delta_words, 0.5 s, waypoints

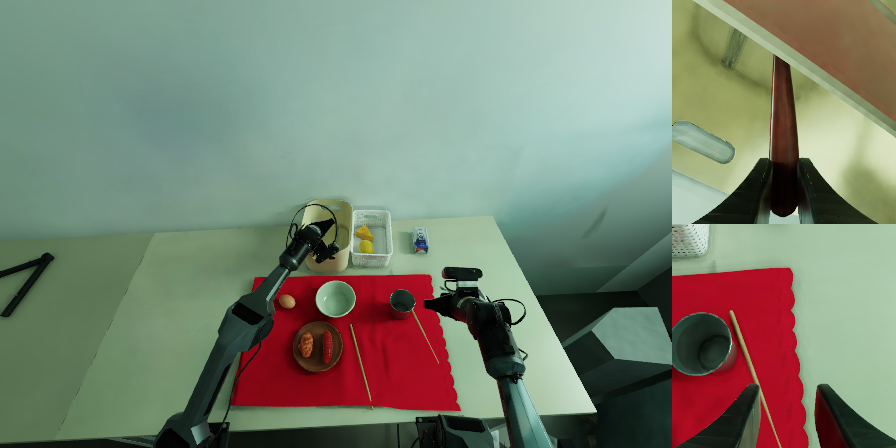R 270 703 351, 5 83 56, 99 0 -10, 31. L -102 779 657, -3 72 70, -86 34 -38, 15. Camera 920, -3 75 66, 100 3 0

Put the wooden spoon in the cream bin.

R right 0 tipaway 0 open 1 L left 1 down 3 tipleft 1 open 19
